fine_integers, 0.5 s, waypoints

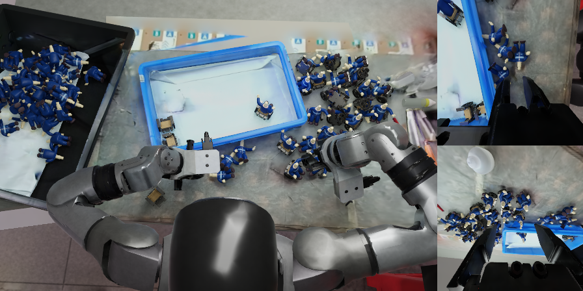R 224 -189 132, 22 9 -97, -35 93 1, 63. L 209 58 56, 13 -44 -89, -99 -3 -14, 20. Camera -13 6 899, 31 2 -95, 4 -100 0
22421,-18945,13217,-5221,28548,774,6262,20936,5818,5636,20118,-20199,6182,2009

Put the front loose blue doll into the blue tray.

22472,-19002,13291,-5232,28525,766,6350,20582,3425,1512,20101,-20062,6322,1960
